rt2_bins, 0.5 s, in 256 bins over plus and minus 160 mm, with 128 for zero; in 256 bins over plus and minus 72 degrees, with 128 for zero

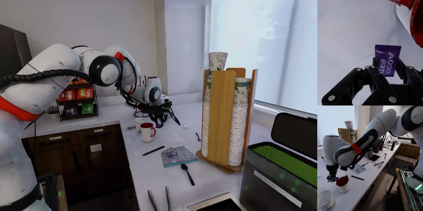R 719 264 84, 17 10 -98, -51 86 0, 38. Camera 143 -574 512, 54 79 -27, 82 -58 -4

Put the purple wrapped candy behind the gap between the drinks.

0 131 150 97 128 128 119 254
